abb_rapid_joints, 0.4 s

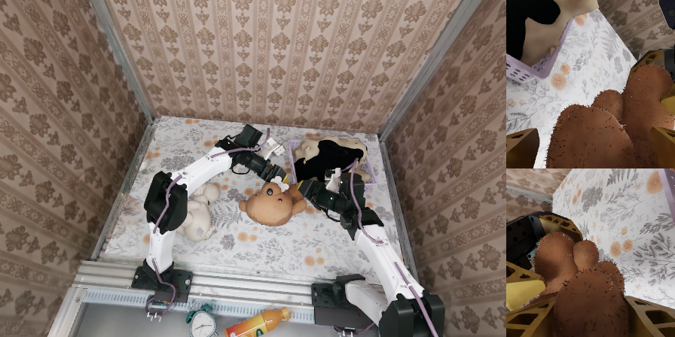R joints 12 62 43 -16 -35 48, 294 -148 209, 53 69 -49, -1 -57 -82, 40. L joints -33 116 100 -38 51 -6, 342 -71 202, -13 -85 -52, -64 -32 69, 75. Camera -115 -4 962, 54 3 -84, 9 -100 1
T_ROB_R: MoveAbsJ [11.8,61.8,42.6,-15.9,-34.8,47.8], vmax, fine, tool0;
T_ROB_R: g_MoveTo 40.3;
T_ROB_L: MoveAbsJ [-32.6,115.6,99.7,-38.0,50.5,-6.1], vmax, fine, tool0;
T_ROB_L: g_MoveTo 75.1;

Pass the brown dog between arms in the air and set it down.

T_ROB_R: g_MoveTo 0.0;
T_ROB_L: MoveAbsJ [-30.0,114.3,100.9,-43.5,52.1,-2.6], vmax, fine, tool0;
T_ROB_L: g_MoveTo 76.0;
